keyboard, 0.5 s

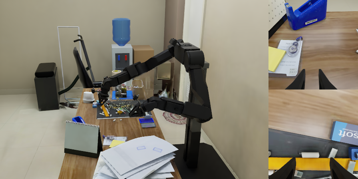R -269 771 1792, -31 95 -9, -31 -1 95, 50. L -23 689 1410, -86 50 -5, -6 -1 100, 20. Camera 824, 0 34 94, 100 0 0

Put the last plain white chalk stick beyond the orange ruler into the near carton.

R> f3 s1
